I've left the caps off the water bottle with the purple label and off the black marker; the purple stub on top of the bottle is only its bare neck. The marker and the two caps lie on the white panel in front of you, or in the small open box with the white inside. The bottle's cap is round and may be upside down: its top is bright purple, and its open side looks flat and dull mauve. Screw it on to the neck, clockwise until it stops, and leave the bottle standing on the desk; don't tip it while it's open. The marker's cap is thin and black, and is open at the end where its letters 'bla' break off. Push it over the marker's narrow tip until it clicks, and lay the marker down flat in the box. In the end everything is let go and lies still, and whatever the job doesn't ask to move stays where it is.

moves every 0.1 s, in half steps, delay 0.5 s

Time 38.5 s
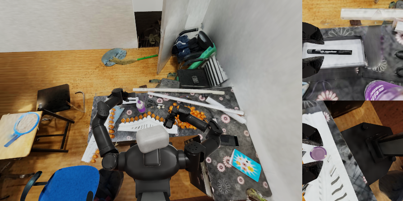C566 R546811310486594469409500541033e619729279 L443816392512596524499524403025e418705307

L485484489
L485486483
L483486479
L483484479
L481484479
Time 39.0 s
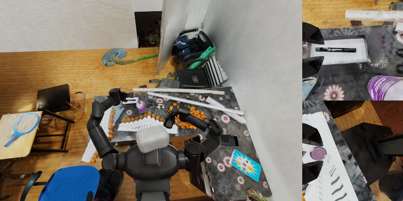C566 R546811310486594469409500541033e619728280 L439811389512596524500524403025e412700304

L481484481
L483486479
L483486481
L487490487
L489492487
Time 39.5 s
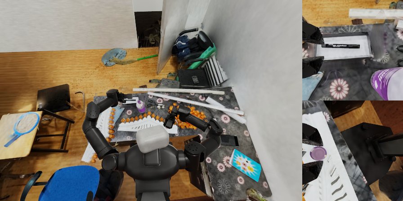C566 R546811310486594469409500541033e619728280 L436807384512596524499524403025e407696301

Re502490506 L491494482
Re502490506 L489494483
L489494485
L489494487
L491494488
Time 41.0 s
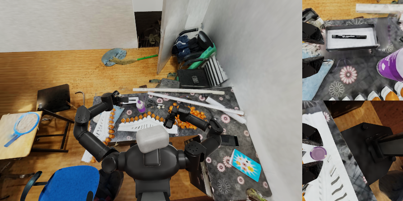C566 R546811310486594469409500541033e620727281 L429803373512596524499524403026e396691292

L496496494
L494496492
L494496492
L496498496
hold
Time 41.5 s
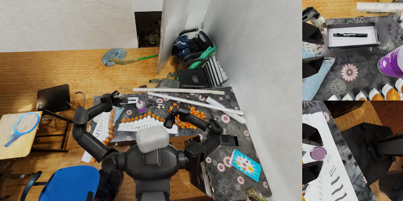C566 R546811310486594469409500541033e620727281 L428802371512596524499524403026e395690290

hold
hold
hold
L494496496e496498494
L477488491500492498500e487494483
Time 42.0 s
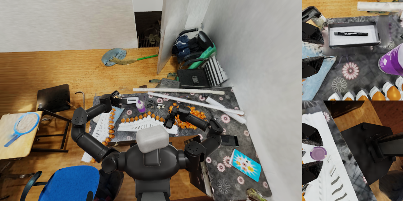C566 R546811310486594469409500541033e620727281 L427802370512596524499524403026e392689288

L459478484498482494500e476492469
L444468475495474490500e465490454
L438460464495468484500e456490436
L439456451495462480500e451494421
L446454439492458474500e451502409
L468454432492458466500e454514399
L490454426492458458500e460528390
L520454425493460450500e467544388
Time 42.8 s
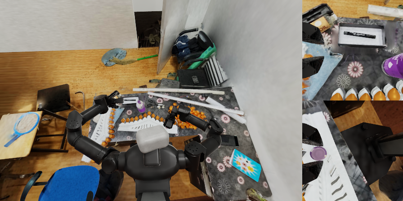C566 R546811310486594469409500541033e620727281 L419797366514596523514521403026e388688281

L550450429493464444500e479562389
L580444433494472438500e492578398
L605432442496478436500e505594408
L629422450498486430500e520608425
L642404456502496430500e533612442
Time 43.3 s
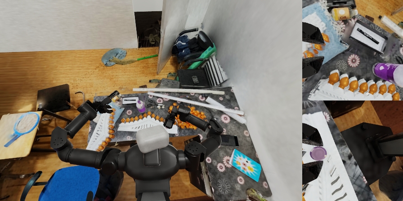C566 R546811310486594469409500541033e620727281 L411785348533591524553503415026e377692258

L642390458504502432500e544614457
L638378458506510434500e551610475
L626372457510516437500e558604491
L611372453513518443500e560594502
L593378452511520451500e559582511
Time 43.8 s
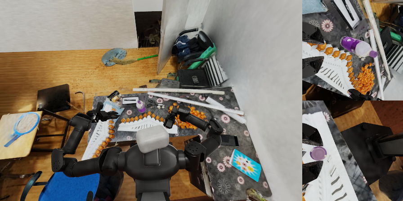C566 R546811310486594469409500541033e620727281 L436769331573562529559463429026e377714234

L575392452512520459500e553568519
L556410459512516467500e547552517
L538436466509512477500e535536514
L521462479505508488500e521520511
L508484492504504496500e508508508
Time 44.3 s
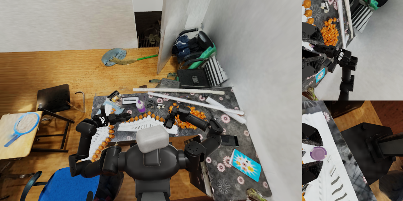C566 R546811310486594469409500541033e620727281 L468738319597511520523443421026e390739229

L502494498
hold
hold
hold
R470490500499500510490e496506502
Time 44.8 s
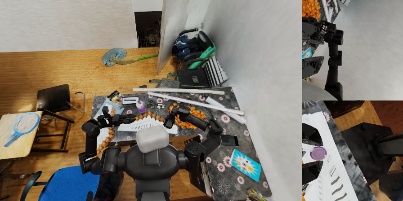C566 R546811310486594469409500541033e619727281 L479721311599489509502446416026e399750233

R389454494496498538490e484520505
R297392490494496574490e467538510
R249316487492498603490e454552509
R257242490489502621490e448560503
R370334496492504573490e468538498
R412316505490506571490e466538494
R418238511484508597490e455546493
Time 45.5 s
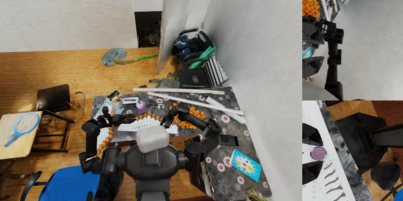C566 R530804309467588467410482541033e617729282 L479720311599489509502447415026e399750233

R455234523486510595490e455544493
R497340522491508559490e471528492
R505440510497504522490e488514495
R500490504
hold
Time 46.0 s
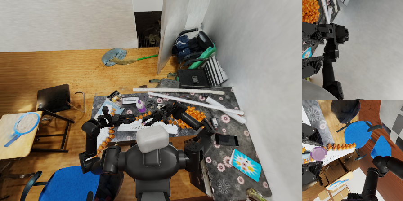C566 R486748308412529463455424547033e608740282 L479720311599489509502447415026e399750233

hold
hold
hold
hold
hold
